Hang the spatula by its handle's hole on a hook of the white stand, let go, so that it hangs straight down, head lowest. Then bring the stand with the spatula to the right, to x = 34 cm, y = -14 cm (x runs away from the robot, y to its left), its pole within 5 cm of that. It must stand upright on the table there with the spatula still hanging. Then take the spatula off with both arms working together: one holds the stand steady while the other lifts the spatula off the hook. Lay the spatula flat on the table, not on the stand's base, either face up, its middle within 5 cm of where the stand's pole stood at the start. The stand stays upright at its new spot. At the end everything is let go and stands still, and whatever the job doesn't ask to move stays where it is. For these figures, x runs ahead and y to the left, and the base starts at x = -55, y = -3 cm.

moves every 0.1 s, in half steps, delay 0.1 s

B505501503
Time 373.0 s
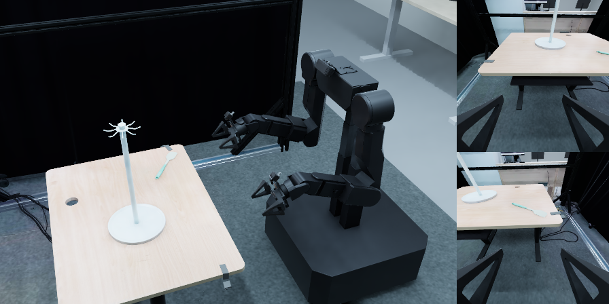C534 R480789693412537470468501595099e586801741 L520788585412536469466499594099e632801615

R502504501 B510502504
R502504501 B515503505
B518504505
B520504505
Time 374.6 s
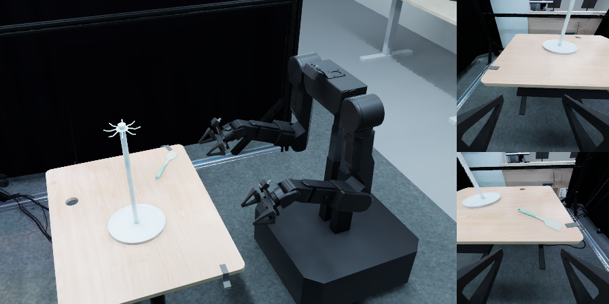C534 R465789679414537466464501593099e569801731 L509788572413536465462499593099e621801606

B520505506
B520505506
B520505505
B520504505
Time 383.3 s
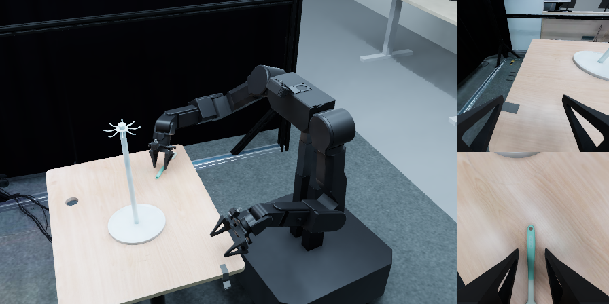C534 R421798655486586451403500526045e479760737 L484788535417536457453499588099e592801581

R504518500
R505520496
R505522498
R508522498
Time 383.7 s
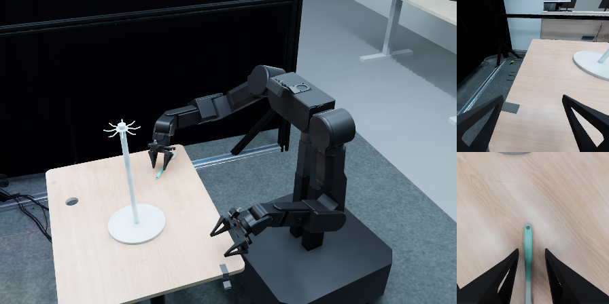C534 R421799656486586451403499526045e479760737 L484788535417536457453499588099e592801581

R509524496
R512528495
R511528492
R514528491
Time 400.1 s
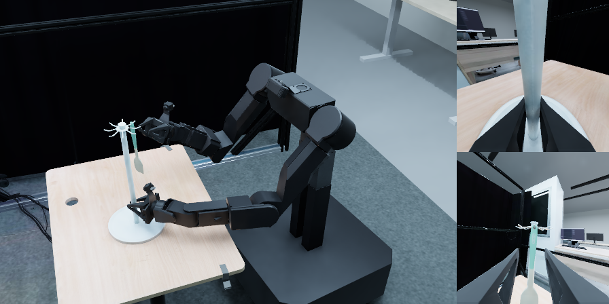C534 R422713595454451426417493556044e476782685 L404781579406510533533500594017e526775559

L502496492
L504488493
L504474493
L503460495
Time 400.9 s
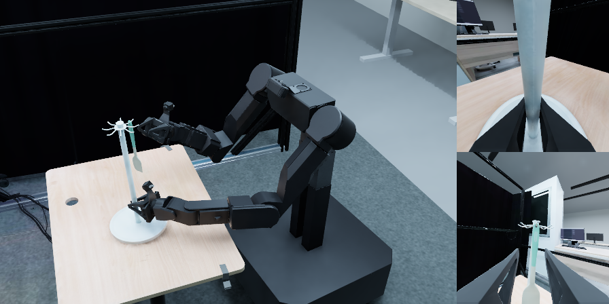C534 R422713595454451426417493556044e476782685 L405780578407516533533499594017e527775558

L496454500502500513490
L496458500503500511490
L496460500501500510490
L496460500501498510490
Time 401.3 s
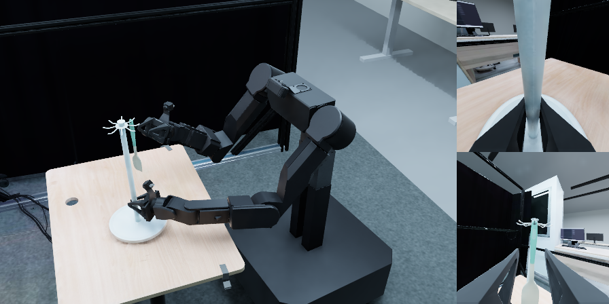C534 R422713595454451426417493556044e476782685 L405779578407515533533500594017e527775558

L497464501502500508490
L497476501
L498488499
L498492499
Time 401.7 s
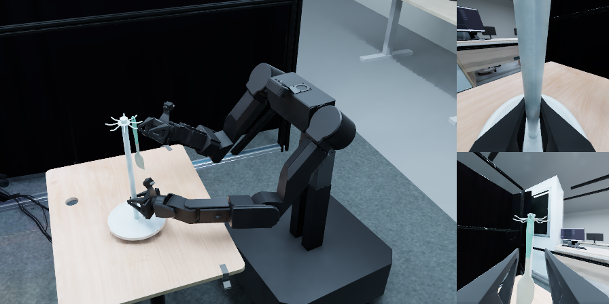C534 R422713595454451426417493556044e476782685 L405775578406512533533500594017e527775558

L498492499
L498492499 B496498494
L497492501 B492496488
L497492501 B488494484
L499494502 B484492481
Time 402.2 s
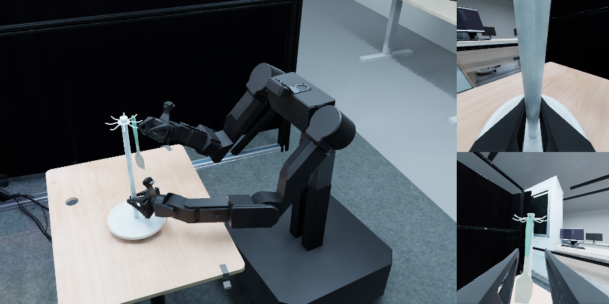C534 R422713598453451427418493557044e477782687 L404772581406509534534500594016e526774560

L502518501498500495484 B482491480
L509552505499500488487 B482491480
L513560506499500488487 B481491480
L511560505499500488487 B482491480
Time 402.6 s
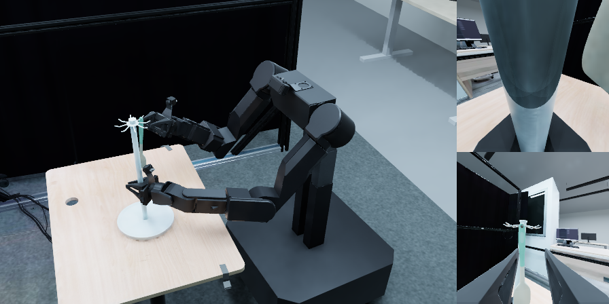C534 R423713609450451429421493561044e482782695 L403766592408506538538502593013e524773566

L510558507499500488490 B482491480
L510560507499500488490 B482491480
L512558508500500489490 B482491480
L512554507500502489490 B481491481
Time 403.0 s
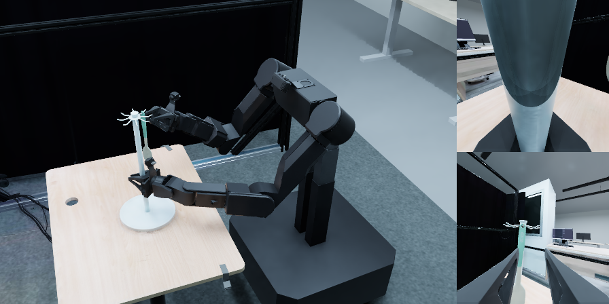C534 R424713618447451431423493563044e486782702 L404766601409505540540501591013e524773571

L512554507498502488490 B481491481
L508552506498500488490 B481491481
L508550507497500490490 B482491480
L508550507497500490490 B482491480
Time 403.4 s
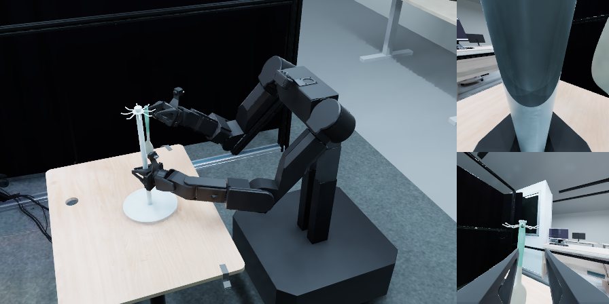C534 R426713629444451433426493567044e491782710 L406766613410505544544501590013e524774578

L509550505497502490490 B482491480
L510550508498502489490 B482491480
L510554508497502490490e507508505 B481491479
L509550505497502490490 B480490476
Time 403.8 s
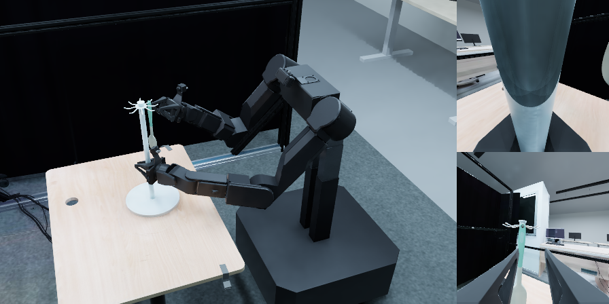C534 R428713637442451435428493569044e496782717 L407766622412505547547501588013e524774583

L508550507498502489490 B483491480
L510552508498502489490e507508504 B483491480
L509550505497502491490 B484491481
L507550504497500491490 B484491481
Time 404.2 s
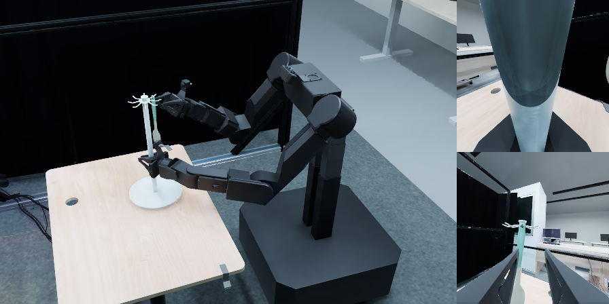C534 R430713646440451437430493571044e500782723 L409766632414505550551501586013e524774588

L507548504497500489490 B487493486
L508552502497500491490e508508502 B491495491
L507550504496500491490 B494496494
L507550504496502491490
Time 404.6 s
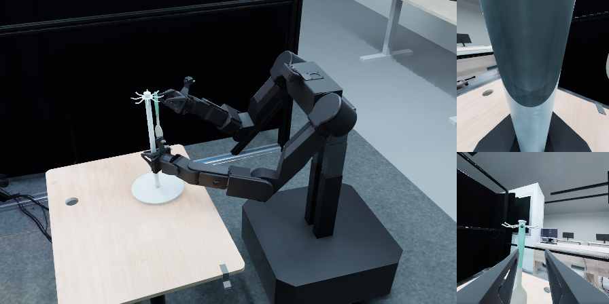C534 R431713651439451438432493573044e503782727 L410766638415505552552501585013e524774592

L507550504497502489490
L507550504497500489490
L505548504497500489490
L507550504497500489490
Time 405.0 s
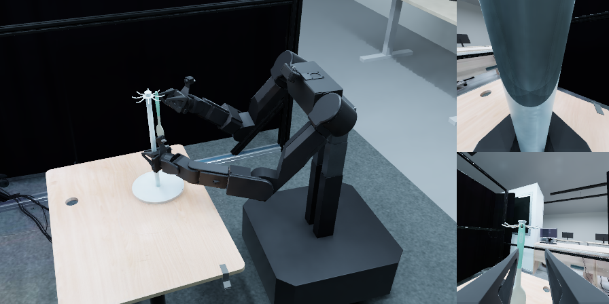C534 R431713652439451438432493573044e504782727 L410766639415505553553501585013e524774593

L507548504497500489490
L504544499497500489490
L502538499496500491490
L499530496496500491490
L497524495496500491490
L495522495496500491514
L496520493498500491500
L496518491498500491517e496490484
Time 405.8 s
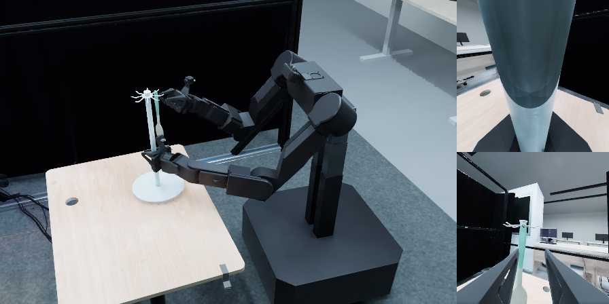C534 R431713652438451438432493573044e504782727 L410771639416511553553500585024e524774592

L497484489501498502507e497488482
L497472482500498508516
L500472479502498509514
L508486477502500509508
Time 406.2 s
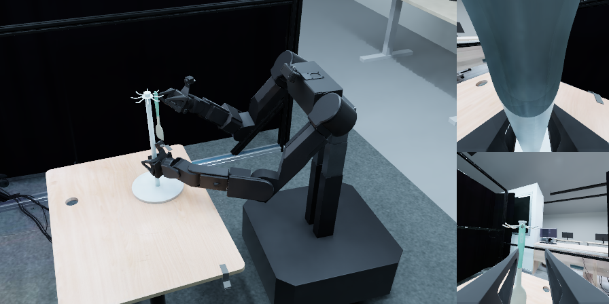C534 R431713652438451438432493573044e504782728 L412775638416513553554499584043e526775590

L515500475502500507500
L511498474503498505500
L508488479502498507500
L504476485502498509500
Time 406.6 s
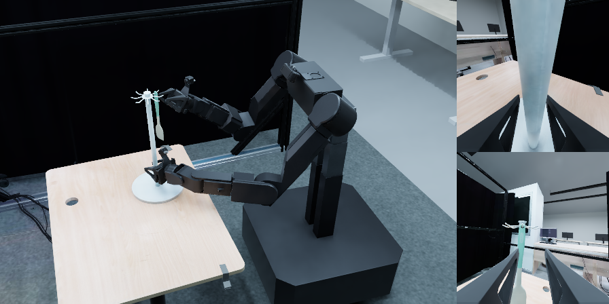C534 R431713652438451438432493573044e504782728 L415781636417514553554498584044e529777589

L503478482502498509500
L503480482502498509500
L501480482502498509500
L500476485502498509500
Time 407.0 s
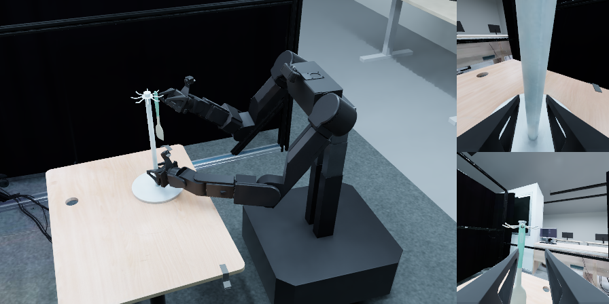C534 R431713652438451438432493573044e504782728 L417784635416513553553498585044e531778588

L498478485500498506500
L500478485500500508500
L498476483500498508500
L494474484500498506500
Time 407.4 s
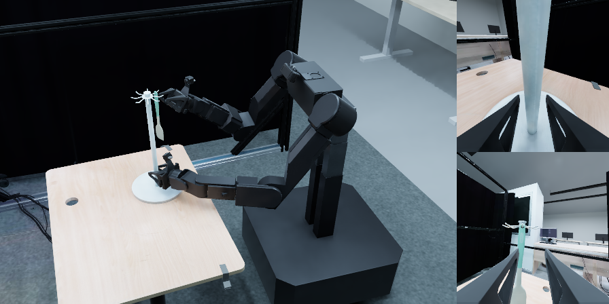C534 R431713652438451438432493573044e504782728 L418785634416513553554498584044e532779588

L492468490500498506500
L491466487500498508500
L491462489502498509500
L491464489502498509500
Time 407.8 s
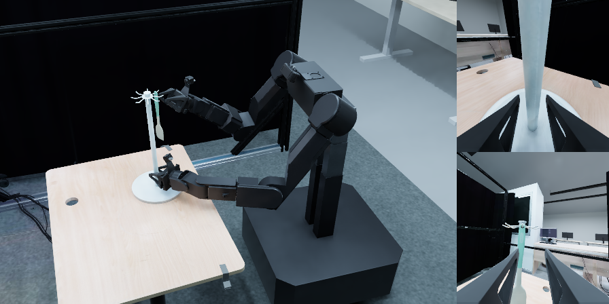C534 R431713652438451438432493573044e504782728 L419785634416513553554498584044e533779587

L491470489500498506500
L492478492
L493480494
L493482496
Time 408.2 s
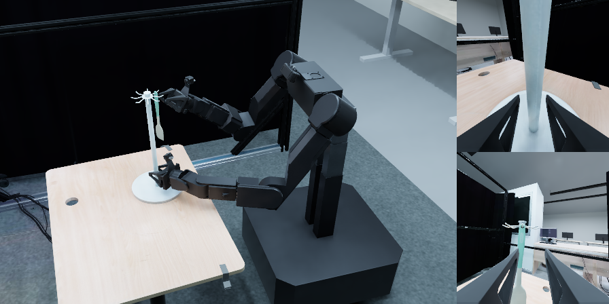C534 R431713652438451438432493573044e504782728 L418784633416512553553499585044e533779587

L494486498
L497494497
hold
hold
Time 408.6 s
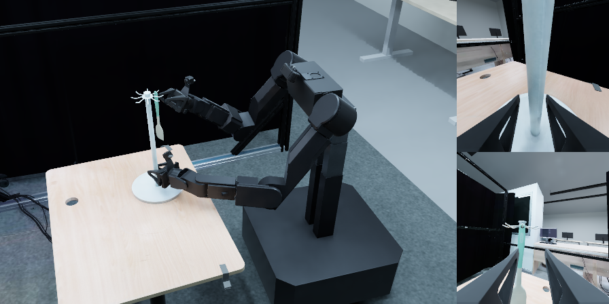C534 R431713652438451438432493573044e504782728 L418782633416511553553500585044e532778587

hold
L502500501502500501480
L503500505500500500480
L503502505500500500465
L503502505502500501477
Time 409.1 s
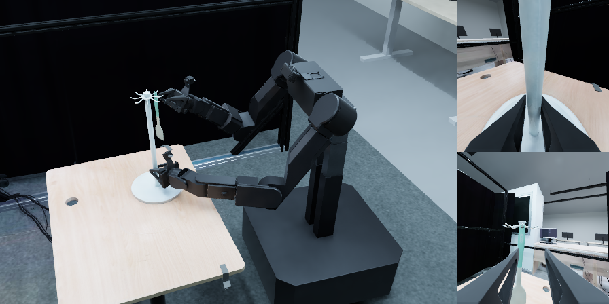C534 R431713652438451438432493573044e504782728 L418782633416511553553500585018e532778587

L505504505500502500482
L505504505500502500482
L503504505500500500482
L503496505
L505490505
L502472509
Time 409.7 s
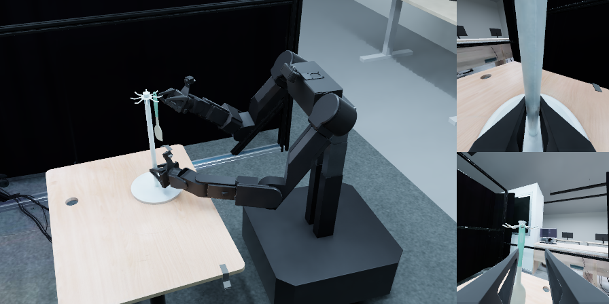C534 R431713652438451438432493573044e504782728 L418781633416512553553500585018e532778587

L499460512
L490460522
L484460529505502505490
L483458533505502505490
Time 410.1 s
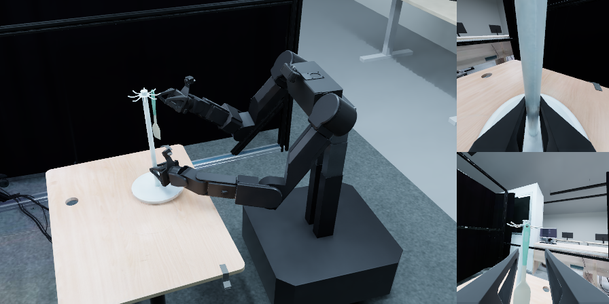C534 R431713652438451438432493573044e504782728 L417781633416515552552500585018e532778587

L480460536504502507490
L481460532504502507490
L481460530502502507490
L481460532500504508490
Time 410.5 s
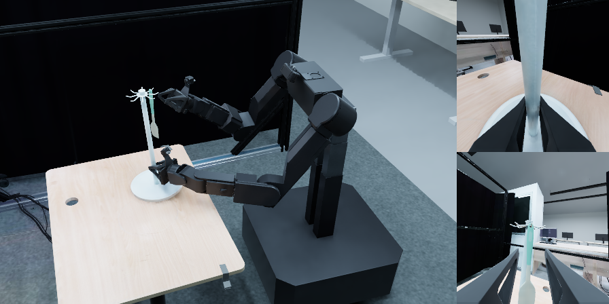C534 R431713652438451438432493573044e504782728 L416781636415514552552498586018e530778590

L483460531500504508490
L483460531502502507490
L485460533502502507490
L486460529502504509490e477480502
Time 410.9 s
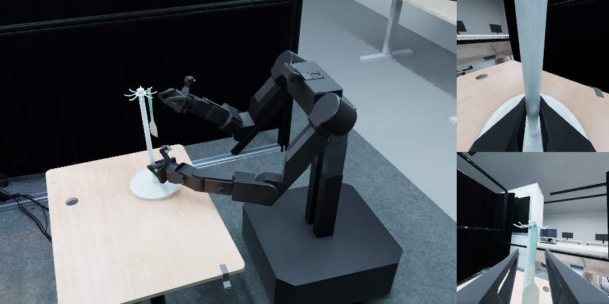C534 R431713652438451438432493573044e504782728 L414781639415514551552498586018e529777591

L487460523502504509490e480480499
L490460514500504506490
L490460506500502506490
L491460504500502506490
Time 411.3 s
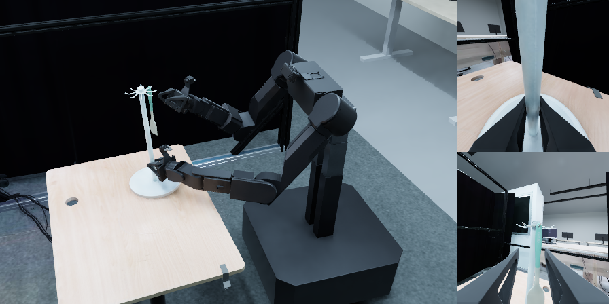C534 R431713652438451438432493573044e504782728 L414781641416514553553499585018e527776591

L490460506502500509490
L493464504502500507490
L496476505
L500484506
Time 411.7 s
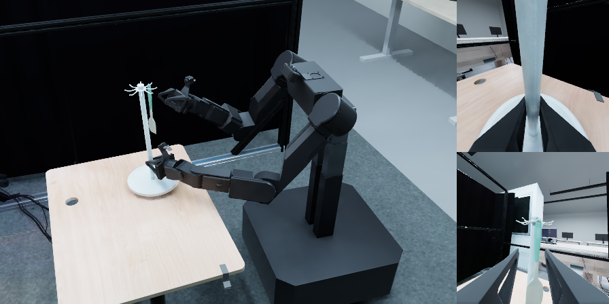C534 R431713652438451438432493573044e504782728 L413777641416512552553500585018e526775591

L499490504
L499494504
L499496504
L499496504
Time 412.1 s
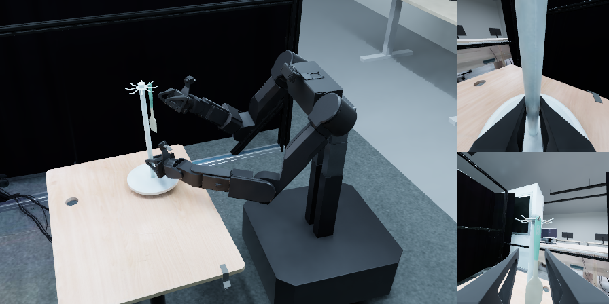C534 R431713652438451438432493573044e504782728 L413777641416512553553500585018e526775591

R494498498501498498500 L499504504
R490496497499494498500 L499512504
R478496496497486495500 L499530502501500496490
R465494499498484493500 L499548502500500494490
R451494505500486494500 L501550502498500493490
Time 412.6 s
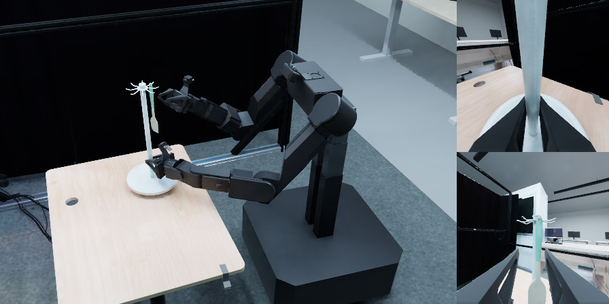C534 R430712650444452433425497566044e502780728 L412778641415510553553499585018e526775591

R453496506498484493500 L503548505497500495490
R455502496500494494500 L505536505
R463506492 L505530505497502495490
R478506483 L505524505e500496494
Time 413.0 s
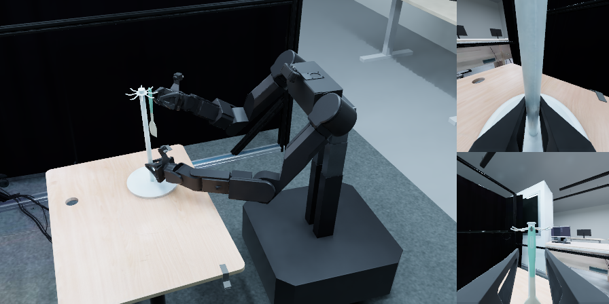C534 R424711650447452430420499560044e497775729 L412781641416510553553499585018e526775591

R485504486 L503522505
R491502481 L504522499
R492502477 L503522490
R491502473 L501520490
